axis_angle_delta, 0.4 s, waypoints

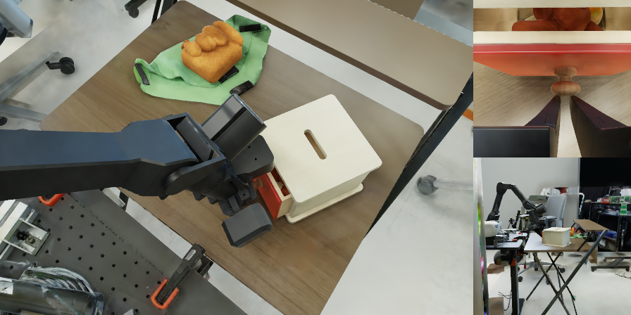R 415 -108 52, 39 -18 -90, -43 -90 0, 9. Camera 243 -241 610, 34 29 -90, 65 -76 0

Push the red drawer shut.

position: 2.4 -1.1 0.0; rotation: 0.97 0.21 0.09 0.3; gripper: 1.0
